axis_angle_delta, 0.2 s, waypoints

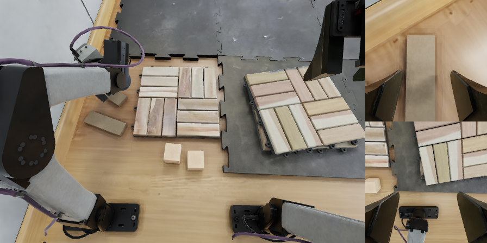R 267 -271 310, 46 0 -89, 0 -100 0, 87. L 427 294 44, 48 68 -55, 83 -56 2, 72. Camera 58 3 560, 40 1 -92, 1 -100 -1

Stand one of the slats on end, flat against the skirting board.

right position: 0.0 0.0 0.0
left position: -0.8 0.3 -1.8; rotation: 0.00 0.97 -0.25 2.0; gripper: 7.2
